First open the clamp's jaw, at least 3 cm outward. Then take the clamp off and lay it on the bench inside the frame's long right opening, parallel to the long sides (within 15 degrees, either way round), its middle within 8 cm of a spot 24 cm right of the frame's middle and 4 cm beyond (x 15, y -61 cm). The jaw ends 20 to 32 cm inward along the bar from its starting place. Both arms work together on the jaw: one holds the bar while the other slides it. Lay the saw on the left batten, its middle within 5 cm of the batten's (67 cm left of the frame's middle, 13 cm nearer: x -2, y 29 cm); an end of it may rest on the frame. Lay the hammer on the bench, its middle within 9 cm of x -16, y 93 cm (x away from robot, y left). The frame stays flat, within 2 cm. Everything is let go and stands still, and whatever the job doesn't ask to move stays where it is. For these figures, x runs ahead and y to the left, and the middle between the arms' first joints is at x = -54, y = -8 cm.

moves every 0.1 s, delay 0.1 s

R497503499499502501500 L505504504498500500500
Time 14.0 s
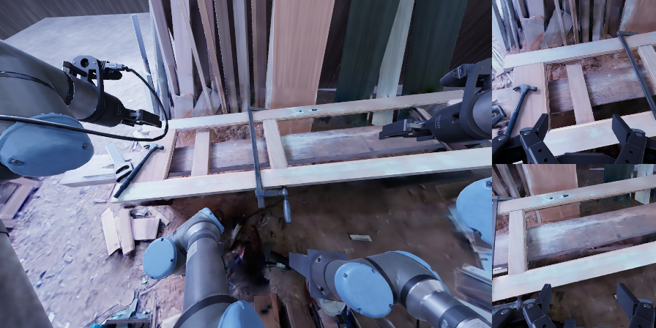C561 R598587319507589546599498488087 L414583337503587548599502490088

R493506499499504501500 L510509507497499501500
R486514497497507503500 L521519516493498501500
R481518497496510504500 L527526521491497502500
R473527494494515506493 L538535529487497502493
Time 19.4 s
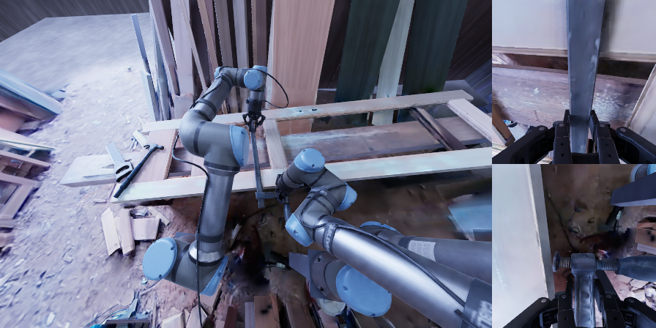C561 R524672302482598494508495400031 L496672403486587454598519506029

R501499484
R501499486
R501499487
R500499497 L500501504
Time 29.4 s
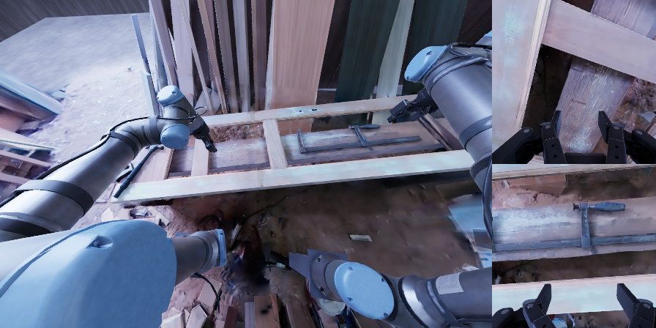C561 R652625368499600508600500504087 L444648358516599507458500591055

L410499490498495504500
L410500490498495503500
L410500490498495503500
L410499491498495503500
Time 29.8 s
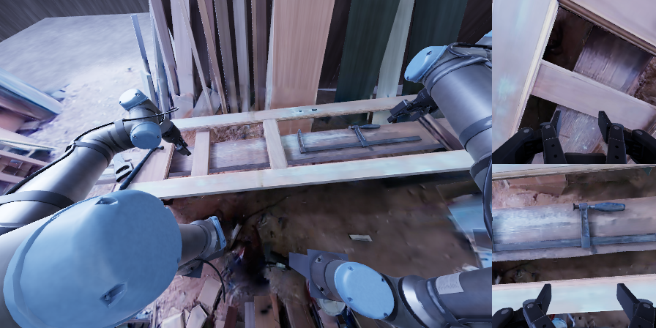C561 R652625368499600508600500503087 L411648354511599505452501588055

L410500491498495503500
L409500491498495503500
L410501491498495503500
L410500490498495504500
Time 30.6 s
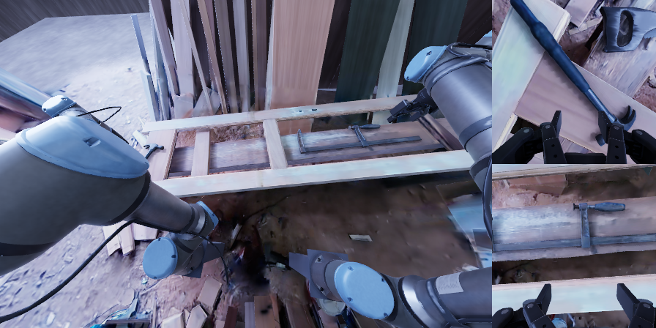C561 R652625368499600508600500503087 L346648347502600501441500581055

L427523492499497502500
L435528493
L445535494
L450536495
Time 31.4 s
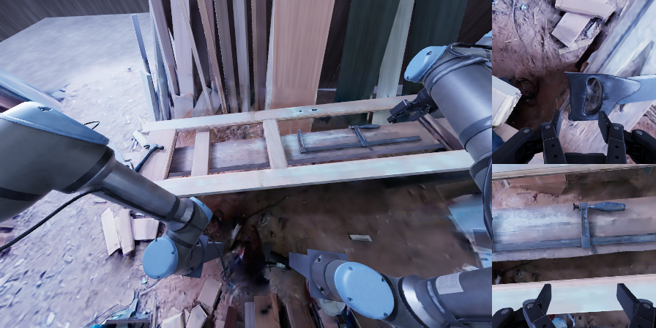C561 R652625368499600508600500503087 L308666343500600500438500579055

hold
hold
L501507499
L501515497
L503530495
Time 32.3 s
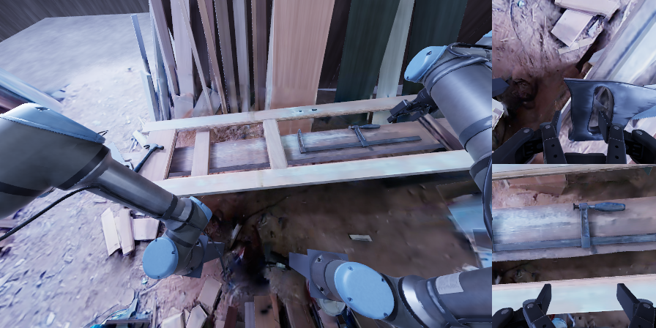C561 R652625368499600508600500503087 L308680341500600500438500578055

L501520499
L501512499500500500493
L501505500500500500494
L501501500499500500460
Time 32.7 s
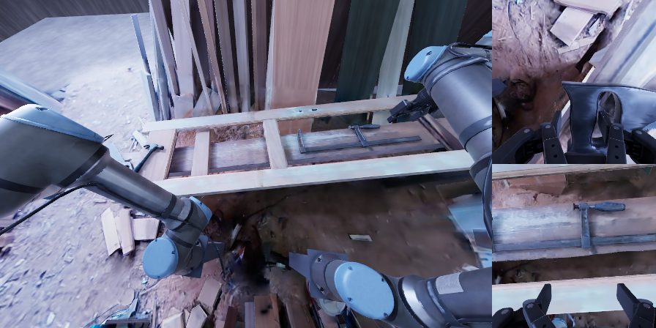C561 R652625368499600508600500503087 L308686341500600501438500578052

L500500500499500500460
L500500500500500500460
L500500500500500500461
L500494500500500500461
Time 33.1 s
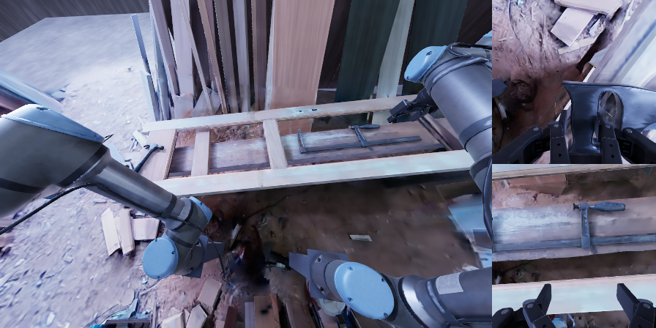C561 R652625368499600508600500503087 L308686341500600500438500578040

L500488500500500500461
L500473500
L499462500
L499455500
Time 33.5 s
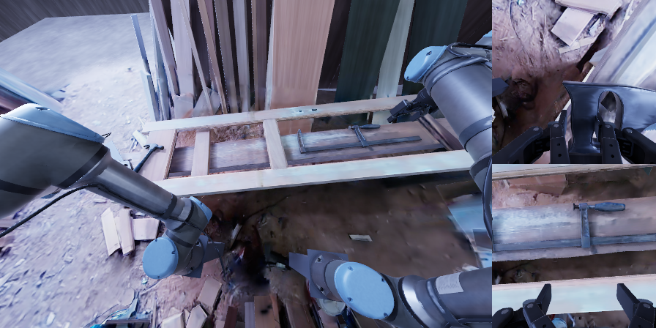C561 R652625368499600508600500503087 L308681341501600500438500578040

L499456500
L499465501
L499473501
L499487500
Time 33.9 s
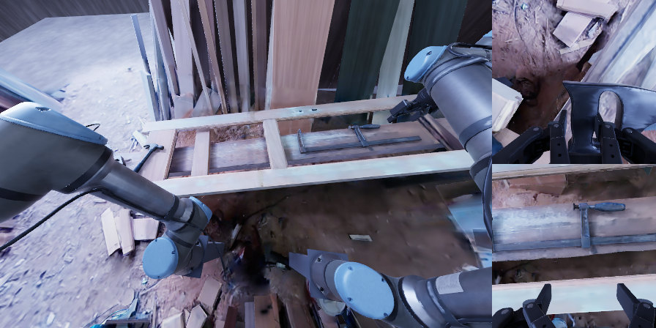C561 R652625368499600508600500503087 L308667341501600500438500578040

L500493500
L500498500
hold
hold
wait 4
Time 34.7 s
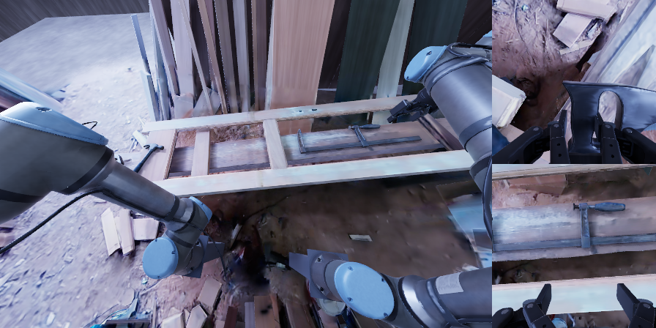C561 R652625368499600508600500503087 L308664341500600500438500578040

L506495500500501500490
L512491500500502500490
L528481500500506501490
L539474500500508501490
L555469500500511501490
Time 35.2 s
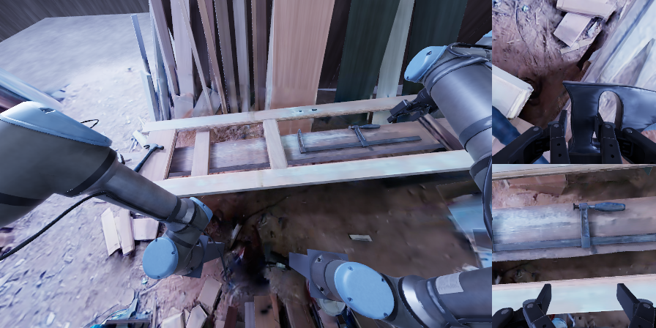C561 R652625368499600508600500503087 L314660341500600500441500581039

L561469500501512501490
L571476500501513501490
L573482500501513502490
L576492500500513502490
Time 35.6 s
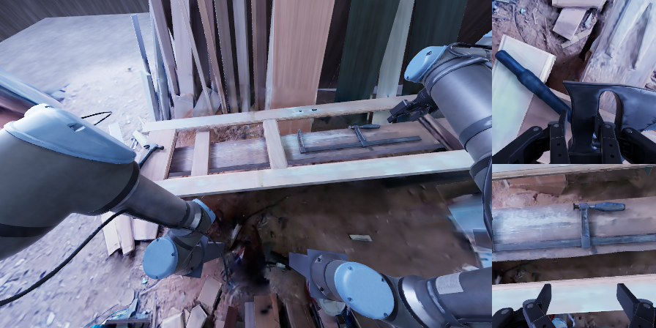C561 R652625368499600508600500503087 L337650341498600501454498589039

L576497500501513502490
L577500500501513501490
L577500500501513501490
L577500501500513501490
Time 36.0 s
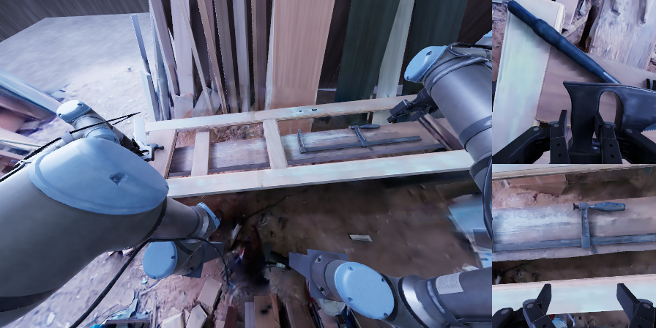C561 R652625368499600508600500503087 L364648342497600503469496595039

L577500500500512502490
L577501500501512502490
L577501500501513502490
L570511500501513501490
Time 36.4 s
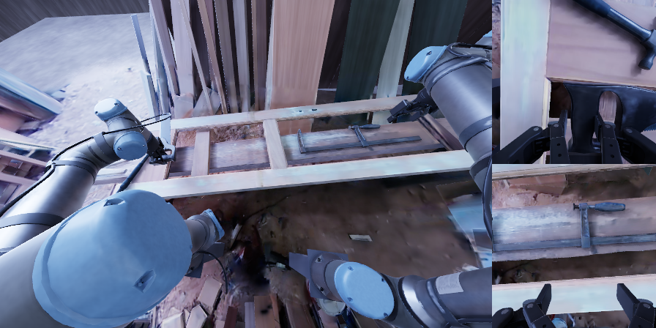C561 R652625368499600508600500503087 L392648342495600504484495599039

L563519500501513501490
L546534500500507501490
L534541501500503501490
L518545500
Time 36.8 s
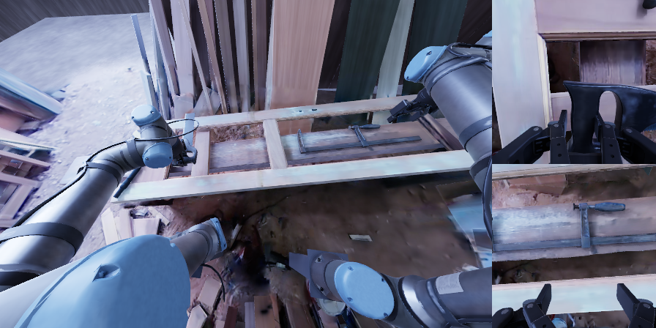C561 R652625368499600508600500503087 L413656342494600506497494600039

L512542499
L504532500
L502524500
L500517500
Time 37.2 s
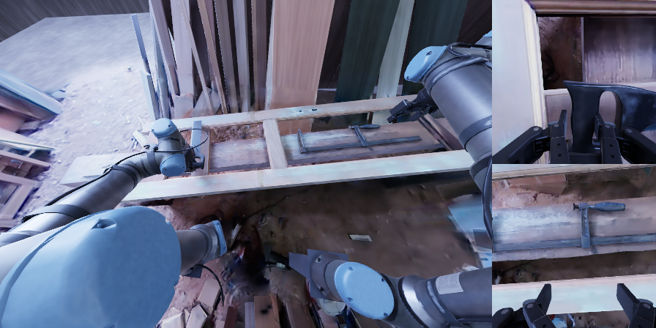C561 R652625368499600508600500503087 L417669343494600505497494600039

L500517499
L500511499
L500506500
hold
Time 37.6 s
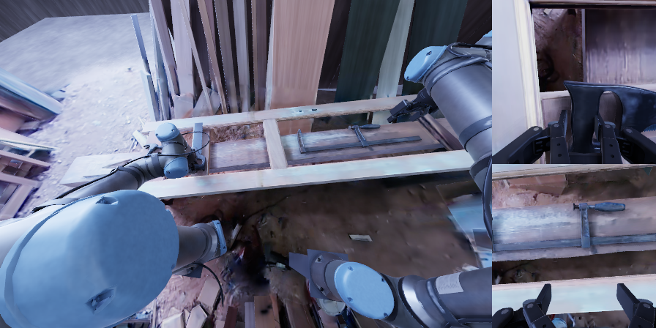C561 R652625368499600508600500503087 L417674342494600505497494600039

hold
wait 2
L500500500500500500514
L500500500500500500512
L500500500500500500512
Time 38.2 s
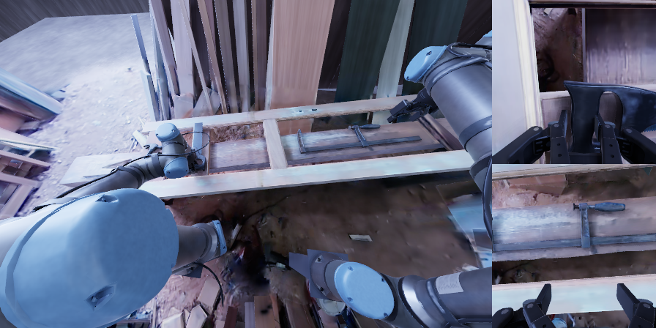C561 R652625368499600508600500503087 L417674342494600505497495600042

L500500500500500500506
L500493499
L501486499
L501469498
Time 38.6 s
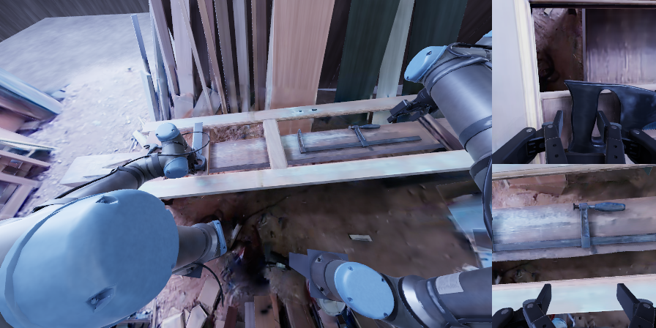C561 R652625368499600508600500503087 L417673342494600505497495600051

L502457498
L492451498500497499500
L483454498500493499500
L462468500500482499500
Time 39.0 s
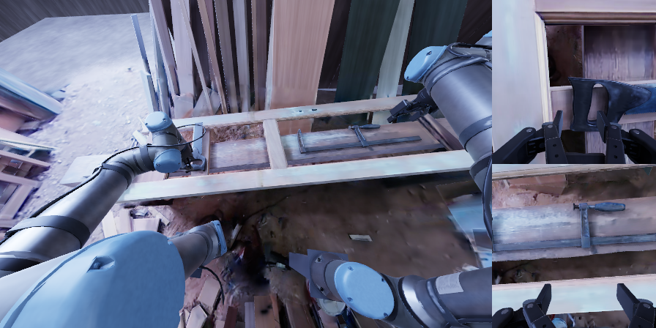C561 R652625368499600508600500503087 L416659341494600505495495600051

L449478500500473499500
L435489501500467498500
L432492501500467497500
L430494501500467497500
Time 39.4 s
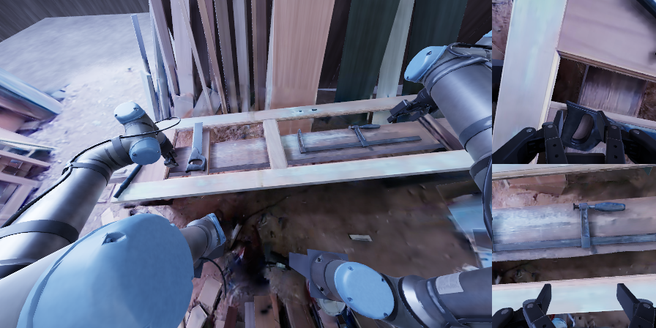C561 R652625368499600508600500503087 L398651341495600503464495593051

L429494501500466497500
L430494501500466498505
L430494501500466498505
L432494501499467498506
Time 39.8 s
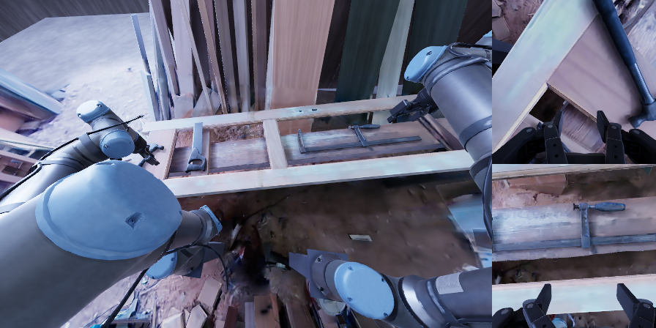C561 R652625368499600508600500503087 L372649342497600502428497570053

L433494501499468497500
L443495501500473497500
L451496500500477498500
L467497500500484499500
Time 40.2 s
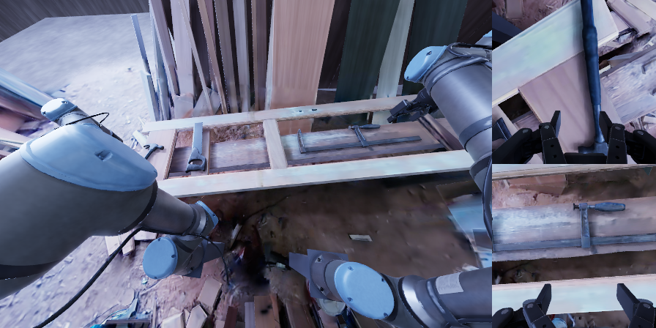C561 R652625368499600508600500503087 L350647342499600500408499538057

L476498500500489499500
L490500500500495499500
L495500500
hold
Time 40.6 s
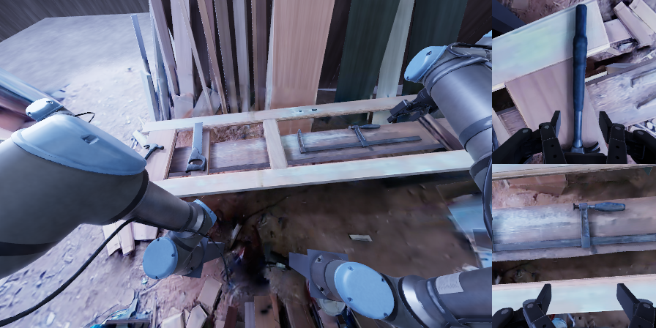C561 R652625368499600508600500503087 L342646342500600500403500526057

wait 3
L500506500
L500512499
L499524499500501500500
L499532498
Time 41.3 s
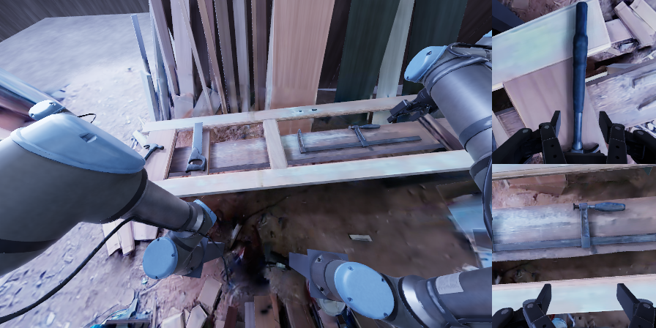C561 R652625368499600508600500503087 L342649342501600500403500526057

L499535498
L500532498
L500526499
L500522499
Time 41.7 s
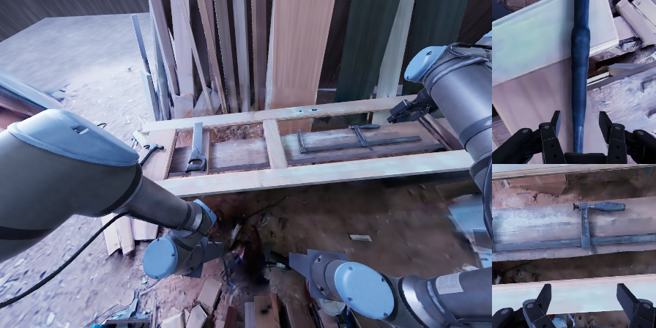C561 R652625368499600508600500503087 L341660341501600500404500527057

L500517500
L500515499
L500509500500501500473
L501504499500501500473
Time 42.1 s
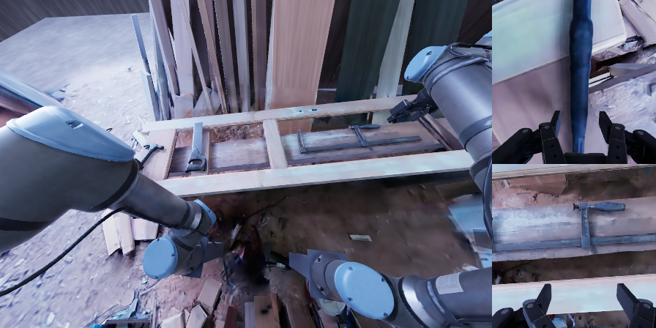C561 R652625368499600508600500503087 L341666341501600500404501527056

L500501500500500500460
L500501500500500500462
L500500500500500501470
L500500500500500501475
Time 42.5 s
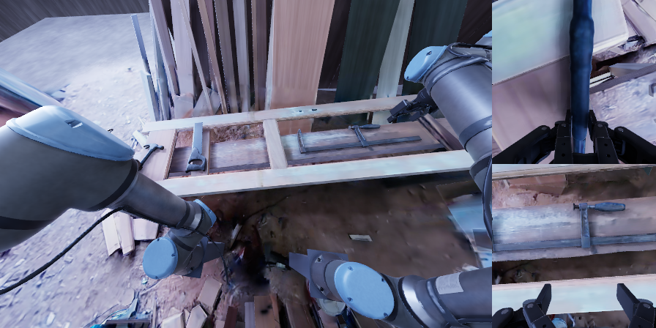C561 R652625368499600508600500503087 L341667341501600500404501527025

L501500500500500500475
L501500500500500500475
L501495500
L500489500
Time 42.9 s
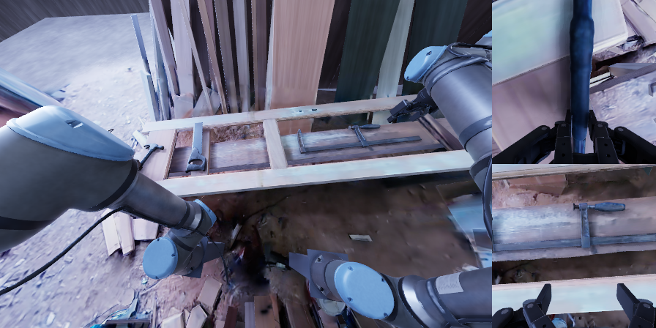C561 R652625368499600508600500503087 L342667341500600500404500528025

L500478500
L499470501
L499472500
L499478500
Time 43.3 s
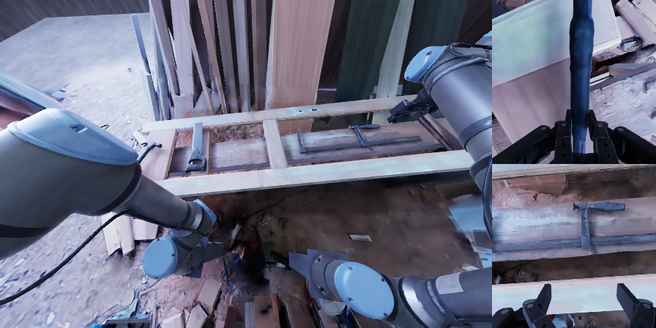C561 R652625368499600508600500503087 L342660341500600500404500528025

L499488500
L499493501
L499498501
L499498501
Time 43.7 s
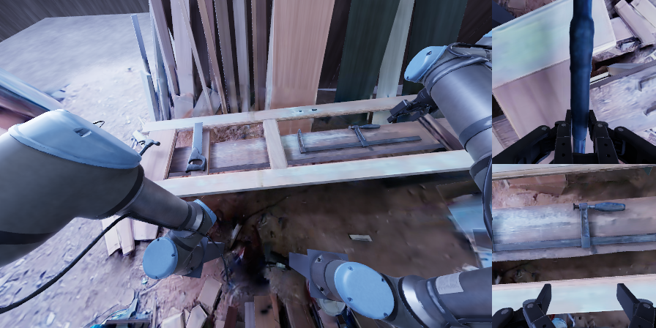C561 R652625368499600508600500503087 L342656341500600500404500528025

L499498500
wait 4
L493500502500502500490
L487500503500505500490
L473501506500512499490
L464501507500517499490
L447501511501524499490
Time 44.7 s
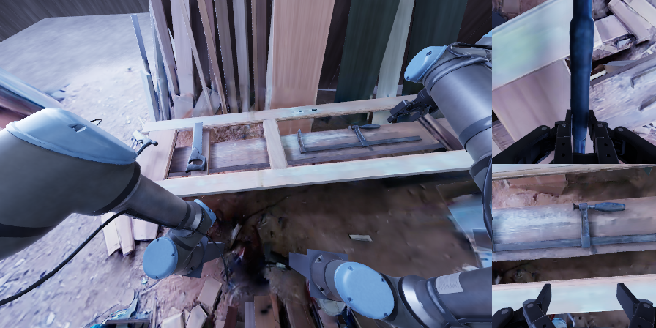C561 R652625368499600508600500503087 L335655342500600500407500536025

L439502512501527499490
L432502514501530498490
L432502514500531498490
L430502515500532499490
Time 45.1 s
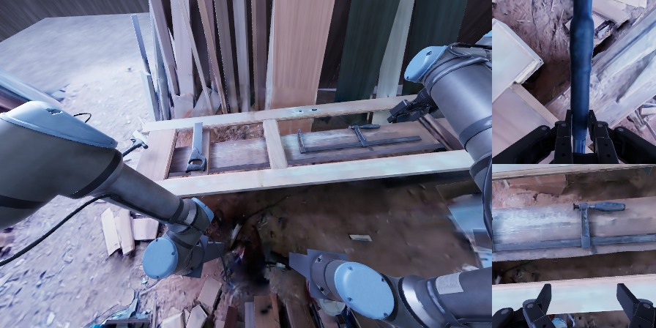C561 R652625368499600508600500503087 L313655347502600501424500565025

L430503514500532499490
L430503514501531499490
L430502514501531498490
L435507513501531499490
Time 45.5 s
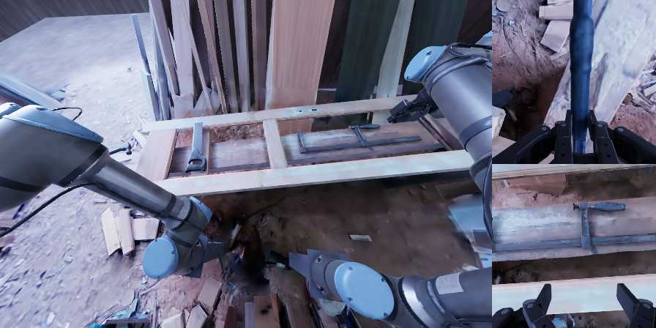C561 R652625368499600508600500503087 L288655352503600501456500590025

L438511513500531499490
L452524509500523499490
L461532508500515499490
L478544504500506499490
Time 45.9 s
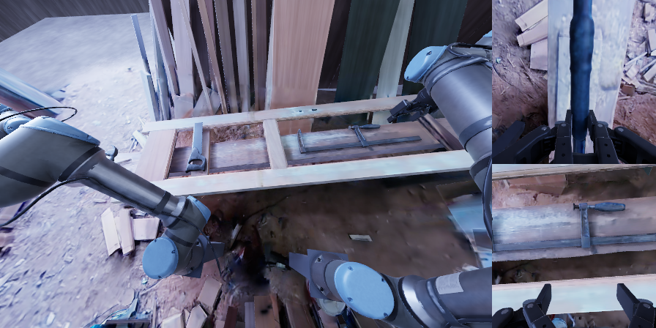C561 R652625368499600508600500503087 L267659356504600500488500599025

L484549504
L492547501
L495542501
L498531500
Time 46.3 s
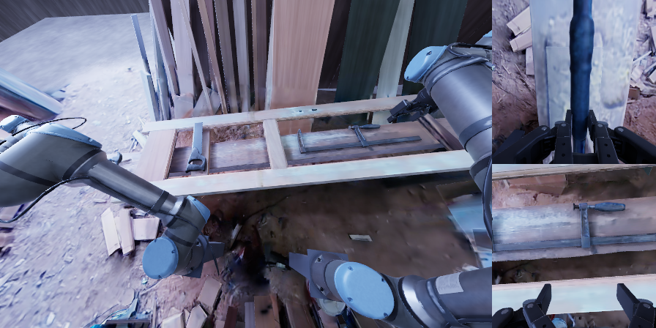C561 R652625368499600508600500503087 L261675357504600500492500600025

L500525500
L501519499
L501518499
L500512500
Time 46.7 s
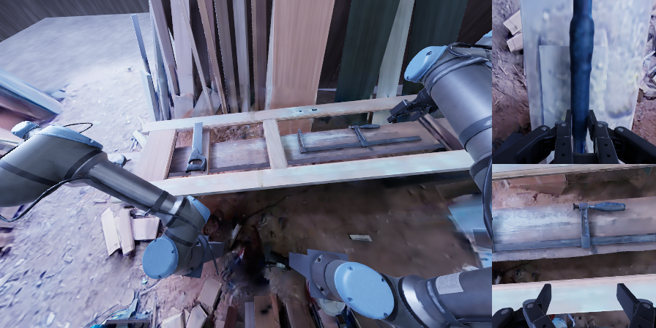C561 R652625368499600508600500503087 L261683357504600500492500600025

L501508500
L500504500
L501503500
L501502500
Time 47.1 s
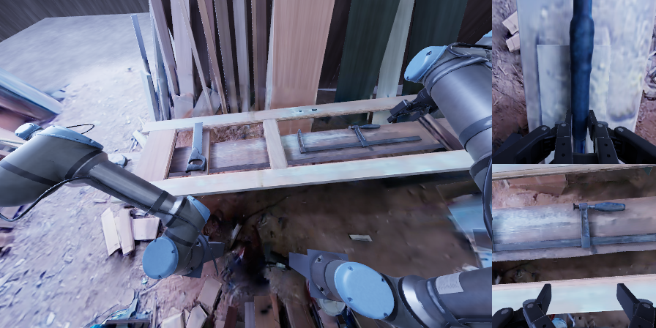C561 R652625368499600508600500503087 L261685357505600500492500600025

L501502500
L501502500
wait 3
L500500500500500500527
L500500500500500500527
L500500500500500500527
L500500500500500500518
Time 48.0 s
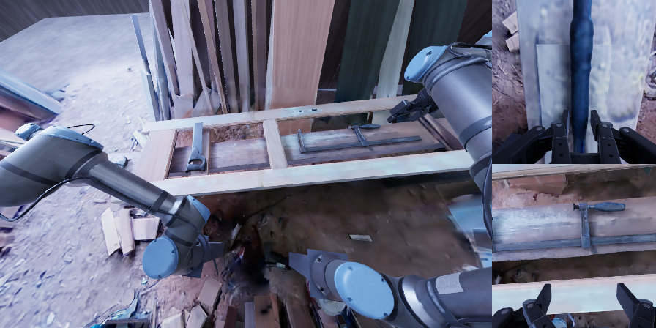C561 R652625368499600508600500503087 L261685357505600500492500600041

L500493500500500500505
L500486500
L500468499
L500454499
